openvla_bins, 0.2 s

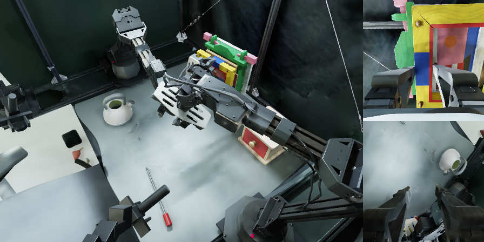R -37 -8 673, -36 23 90, -81 -55 -18, 32. L 112 -203 855, 74 -49 46, -2 66 75, 25. Camera 794, -1 -65 -76

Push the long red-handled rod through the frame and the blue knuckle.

112 138 128 133 118 115 130 128 128 128 128 128 128 0
